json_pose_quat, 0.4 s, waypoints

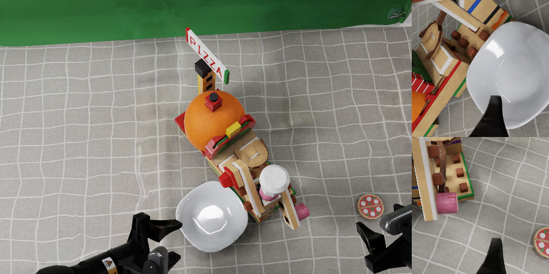R 242 -250 169, 66 24 -71, 34 -94 0, 64. L 246 87 97, 38 -72 -57, -76 11 -64, 57. Camera 94 41 929, 38 -3 -92, -7 -100 0
{"right": {"position": [0.242, -0.250, 0.169], "rotation": [0.066, -0.911, -0.161, -0.373], "gripper": 0.064}, "left": {"position": [0.246, 0.087, 0.097], "rotation": [0.042, 0.484, -0.744, 0.459], "gripper": 0.057}}

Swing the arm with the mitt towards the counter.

{"right": {"rotation": [0.067, -0.911, -0.162, -0.373]}, "left": {"position": [0.251, 0.080, 0.120], "rotation": [0.150, 0.581, -0.644, 0.475]}}
